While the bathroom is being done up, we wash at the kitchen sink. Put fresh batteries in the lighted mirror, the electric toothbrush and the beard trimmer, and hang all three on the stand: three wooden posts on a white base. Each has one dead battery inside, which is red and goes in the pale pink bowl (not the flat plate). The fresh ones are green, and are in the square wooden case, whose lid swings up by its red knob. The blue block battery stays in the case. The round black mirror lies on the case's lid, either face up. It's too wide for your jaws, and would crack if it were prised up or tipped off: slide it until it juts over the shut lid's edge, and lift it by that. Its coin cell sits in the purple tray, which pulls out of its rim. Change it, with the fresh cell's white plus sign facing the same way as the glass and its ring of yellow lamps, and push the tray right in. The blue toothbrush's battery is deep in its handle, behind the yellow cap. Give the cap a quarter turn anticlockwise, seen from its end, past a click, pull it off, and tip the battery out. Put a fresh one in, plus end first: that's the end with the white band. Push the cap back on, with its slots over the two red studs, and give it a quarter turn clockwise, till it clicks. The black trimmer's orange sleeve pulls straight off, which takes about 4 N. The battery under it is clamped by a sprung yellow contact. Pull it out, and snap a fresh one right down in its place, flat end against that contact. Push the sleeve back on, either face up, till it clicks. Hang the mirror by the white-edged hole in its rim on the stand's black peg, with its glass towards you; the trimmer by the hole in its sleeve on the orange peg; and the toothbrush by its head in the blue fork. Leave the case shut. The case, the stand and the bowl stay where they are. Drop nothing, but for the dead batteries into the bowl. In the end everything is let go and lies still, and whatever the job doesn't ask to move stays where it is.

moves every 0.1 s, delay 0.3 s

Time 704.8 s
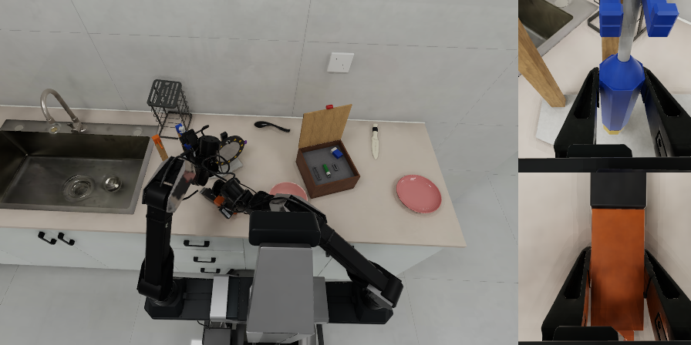C558 R469762376446576537557500582034 L437723418447537576582499557029

R502482499 L498503500
R503483499 L499503500
R502484499 L498502500
R501485499 L499502500
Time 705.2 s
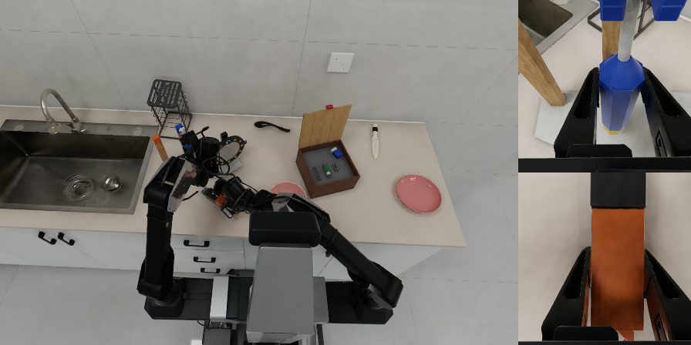C558 R471758374447577536557500582034 L436723418447537576582499557029

R500488500 L499502500
R500488501 L499502499
R501488500
R501487500
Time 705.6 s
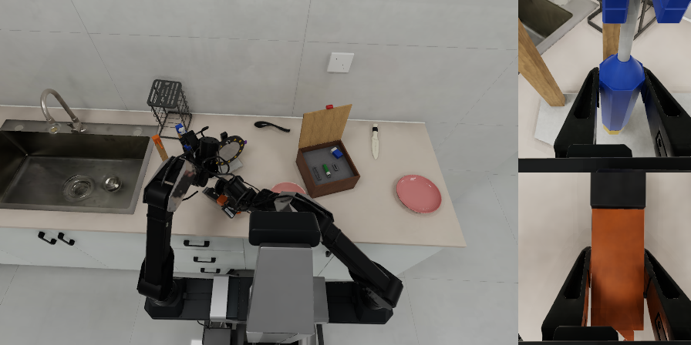C558 R472755374447576536556500583034 L436723418447537576582499557029

R499488500
R498491501
R498493501
R499494501
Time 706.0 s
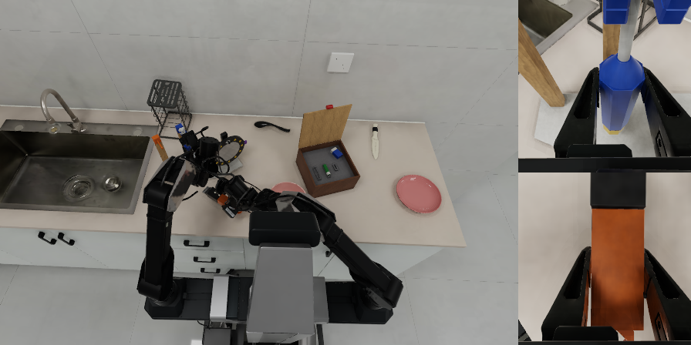C558 R473753373447576536556500583034 L436723418447537577582498557029

R498494502
R498494501
R498496501
R499497501
hold
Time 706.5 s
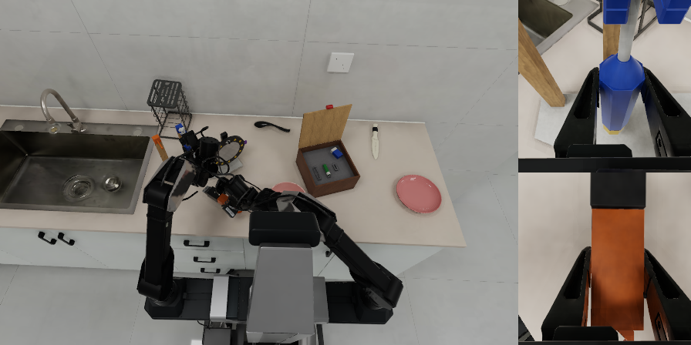C558 R473752373446576537556500583034 L436723418447537577582499557029

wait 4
R503498503501498502490 L500501500
R506496506503496503490 L500502500
R514493510505493504490 L500503500
R520489514508490505490 L500503500
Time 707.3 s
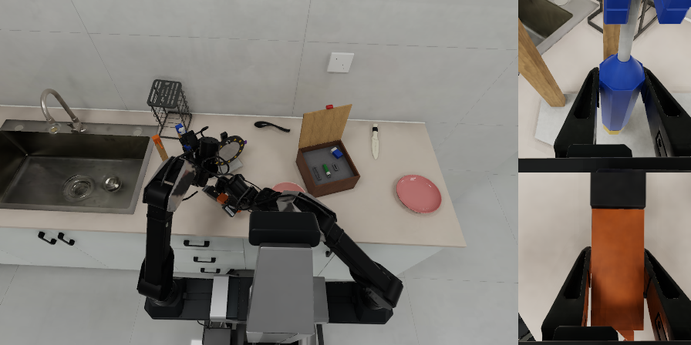C558 R472751373444574537555500584034 L436723418447537577582499557029

R525484516510490506490 L500503500499500501515
R528481516511489507490 L500503500499500501515
R529479517511490507490 L500503500500500500513
R530479518511492506490 L502495503
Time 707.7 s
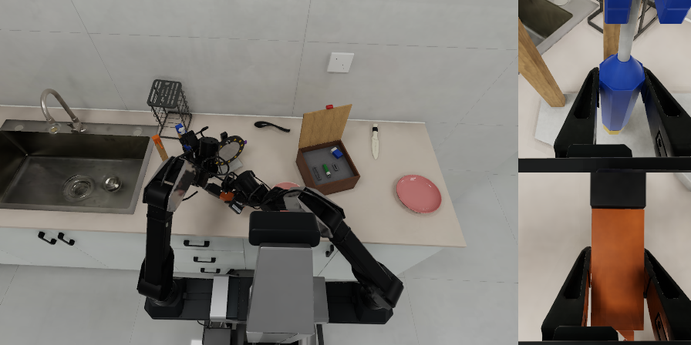C558 R478747377434566536542494590034 L436723418447537577582499557030

R522486513508495504490 L502493503
R522486511509495504490 L506492499
R526483511512493504490 L509491494
R521486508508495503490 L508492494
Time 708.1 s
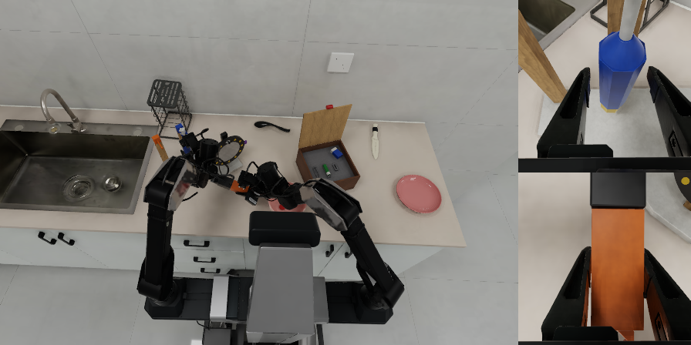C558 R488739384424554536532483593034 L436726417447538575582501557043

R524485509509496503490 L511490488
R526482508513494504490 L514490481
R521487505509496503490 L513491485
R524488505509497502490 L510491490
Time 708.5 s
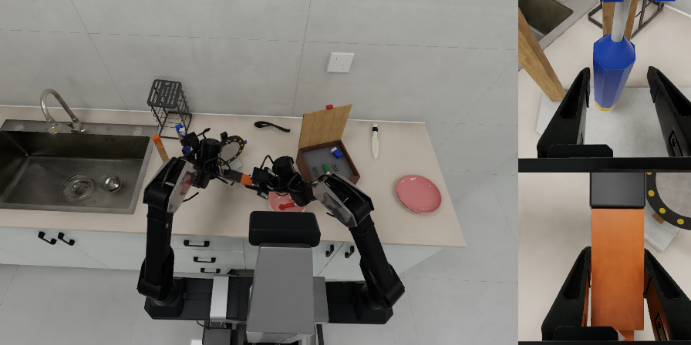C558 R495732387418545536523469592034 L438724415446537576581499558043

R527483503514494502490 L507494490
R520487502509496502490 L504496493
R523488503509498502490 L508497495501502498500
R527485500514495502490 L510498496502503496500
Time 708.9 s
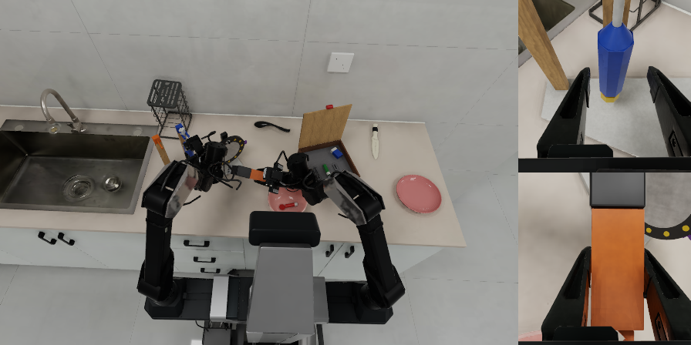C558 R504726387413535535516454587034 L441721410447537576582500558043

R532482497517495502490 L520497492503506491500
R535483499517497502490 L526497489505508486500
R534487497517496502490 L530496486505509484500
R535492496517496501490 L531496484505509484500
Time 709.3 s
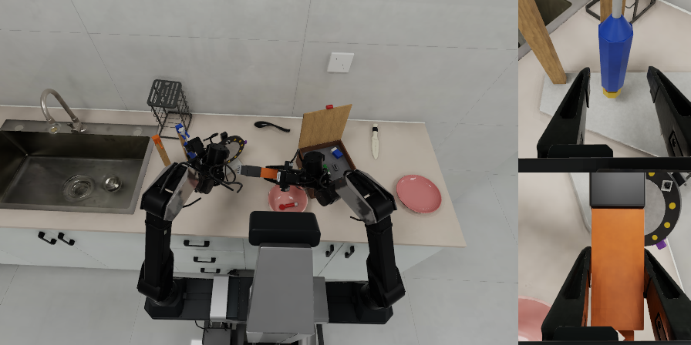C558 R513720388410526535512438578034 L445721408452539578583493555043

R536500496515497500490 L532496482504509483500
R535504496514497500490 L532496480503509483500
R526506496510499500490 L530496479502509483505
R518506498506500500490 L530496478501510483505
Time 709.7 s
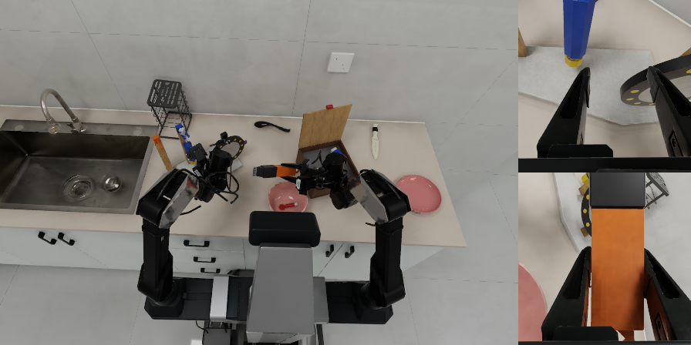C558 R526715386407515534509420559034 L457721403471544585585470544043

R508506498 L529497481501509483500
R503506499 L528497485500509482500
R501505499 L526500494499509483500
R500505498 L524500502499508483500
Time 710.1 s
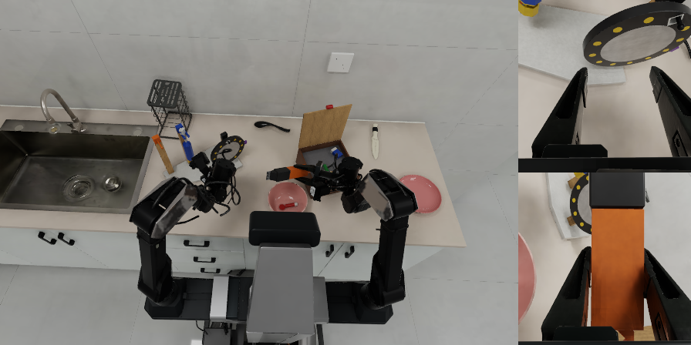C558 R534715385407510535508413549034 L468720395493547588579449534047

R500505498 L524500506498508483500
R500504499 L524502507497508483500
R500503499 L524499508498508483500
L524498508498508484500
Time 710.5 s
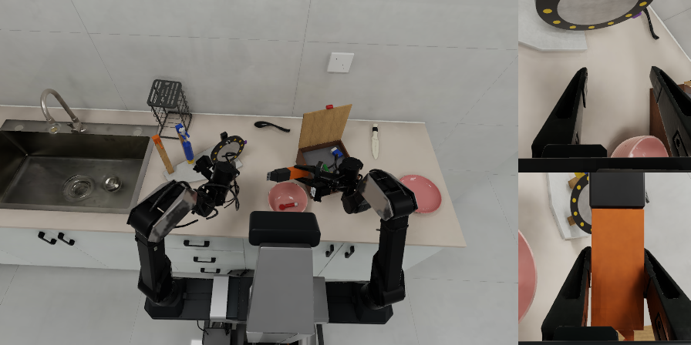C558 R534715385407511534508413549034 L479721393517549585568432526047

L523497506497509484500
L523497506496509484500
L521496505496509484500
L521495504496509484500
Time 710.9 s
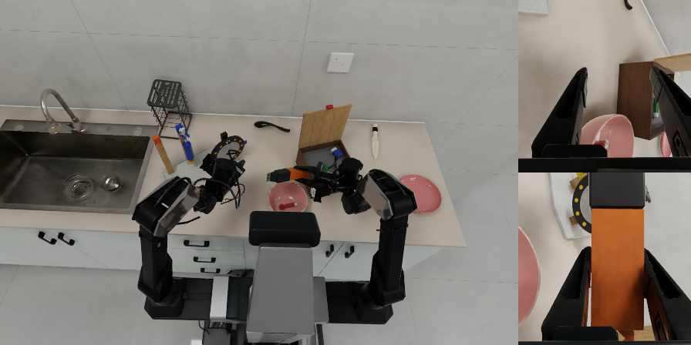C558 R534716385407511534508414550034 L489721395539547579553418522047

L520494502496509484505
L520494501496510485505
L518494500495510486500
L517493499495511486500
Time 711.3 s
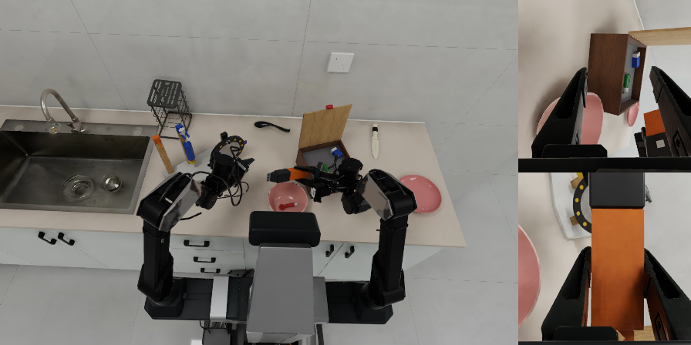C558 R534716385407511534508414550034 L498719395560541569536410523049

L516492498495511486500
L515492497495511487500
L513493496494512487500
L512492495494513488500
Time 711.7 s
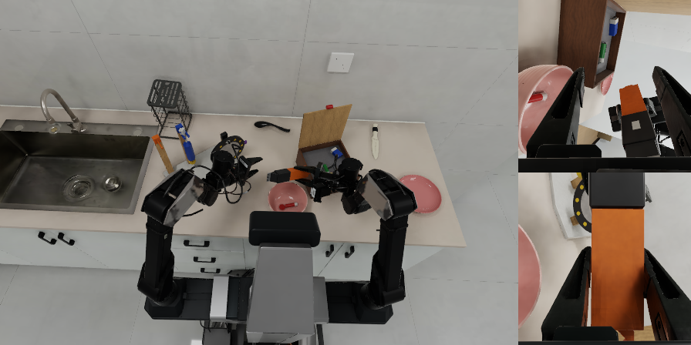C558 R534716385407511534508414550034 L506717393577533554521406527052

L509493494494513489500
L509492493494513489500
L507493492494513490500
L505493491493514491500
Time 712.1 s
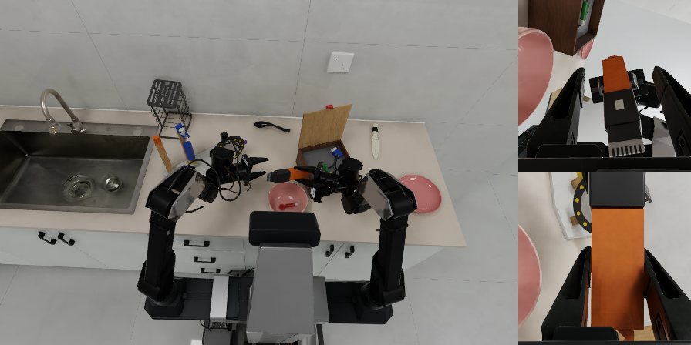C558 R534716385407511534508414550034 L511714389591523535511406534052

L503494491493514491500
L501494492495513493500
L500497495497509495500
L500497496497507497500
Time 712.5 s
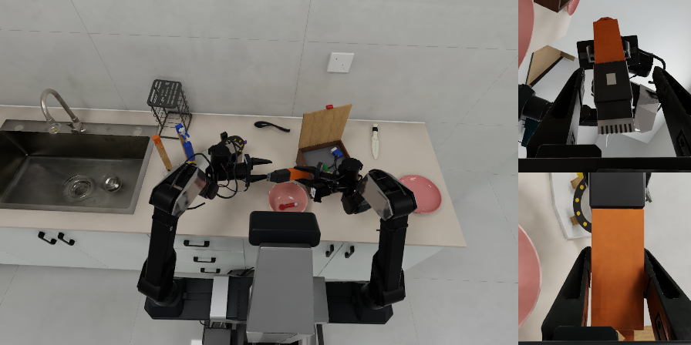C558 R534716385407511534508414550034 L513711385598512513506410543052

L499498495497507497500
L499497495497508497500
L499498496498506497500
L499498497498505498500
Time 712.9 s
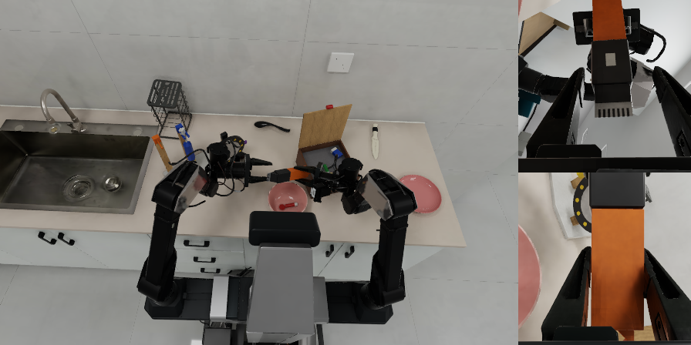C558 R534716385407511534508414550034 L513710381600507500507412547052

L499499496499506498500
L499499499499503499500
hold
hold
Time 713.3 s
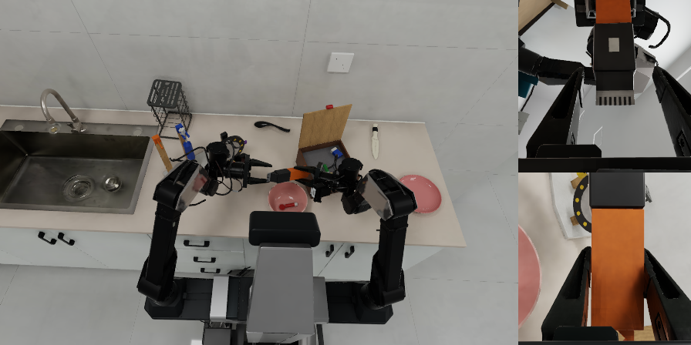C558 R534716385407511534508414550034 L512710379599504490508413549052

hold
L500498501
hold
L505499499
L510500496
L518499494501500499500
L524500492501500499500
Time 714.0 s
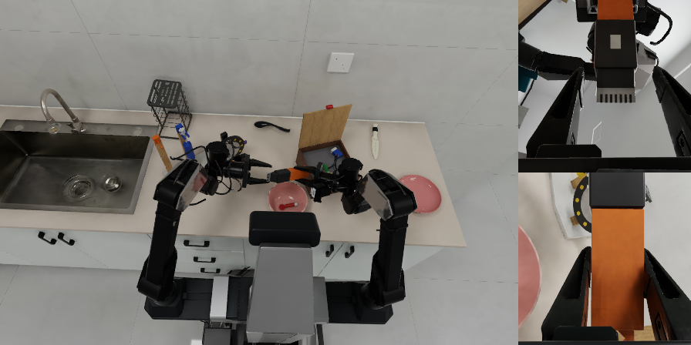C558 R534716385407511534508414550034 L512710379599504490508414550052

L524501493
L521501494
L514501496
L510501497
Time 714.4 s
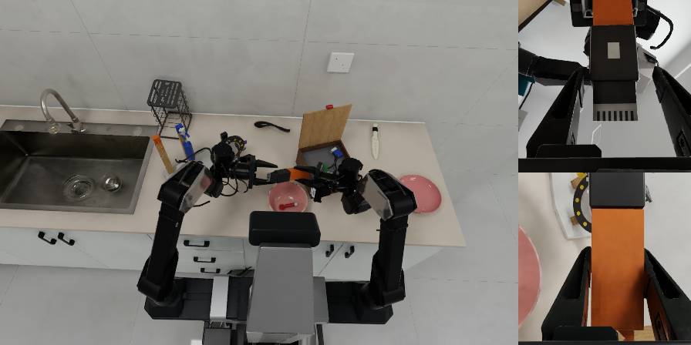C558 R534716385407511534508414550034 L519709378600503492507413549052

L505501499
L503501499
L502501499500500500460
L502502499500500500460
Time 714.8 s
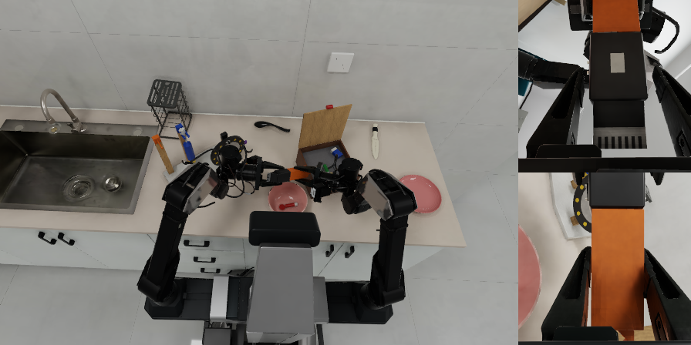C558 R534716385407511534508414550034 L523709377600503491507413549052

L502501499500500500462
L502500499500500500463
L501500499500500500463
L501500499500500500463
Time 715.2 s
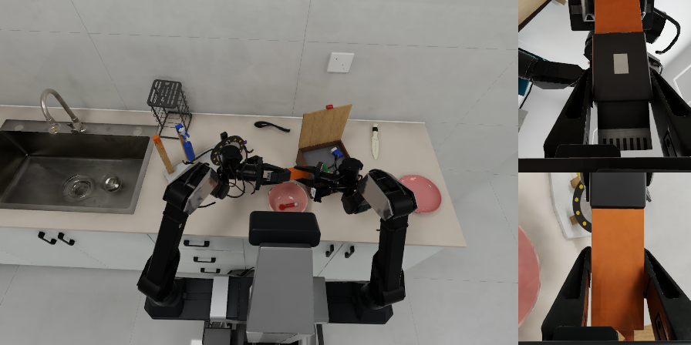C558 R534716385407511534508414550034 L523709377600503491507413549037

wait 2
R501501501
R503501502
R506502503
R508503505
R514504508
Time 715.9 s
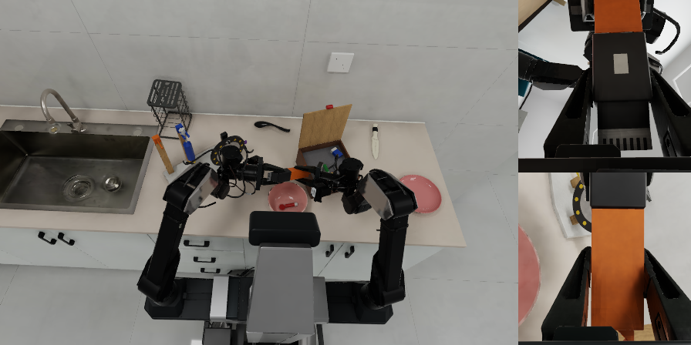C558 R534716385407511534508414550034 L524709377600503492507413549037

R519506511
R526508515 L498500501
R532510518499504500490 L496499503
R527509515
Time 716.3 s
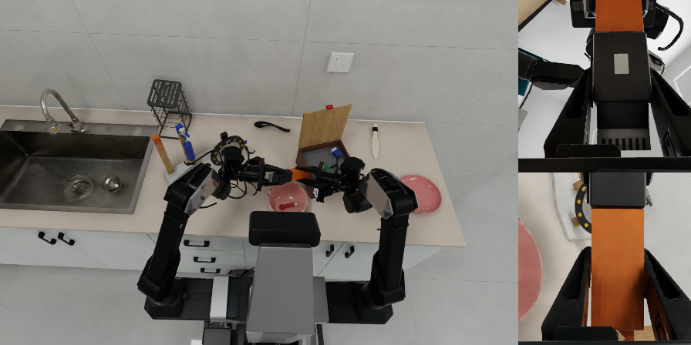C558 R536716385405510530506413549034 L525710376600503491507413549037

R523508512
R518506510
R515505509
R512504507
